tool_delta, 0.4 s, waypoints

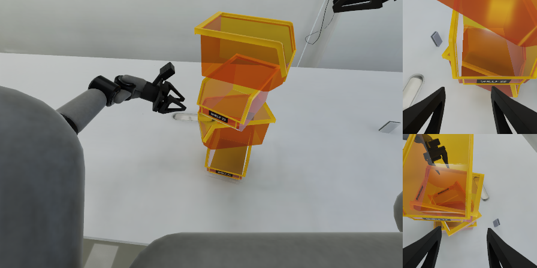R 300 113 504, -72 60 35, 44 1 90, 50. L -66 410 541, 86 50 13, 15 0 -99, 48. Base. Camera 667, 0 72 70, 100 0 0

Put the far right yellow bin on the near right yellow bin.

done
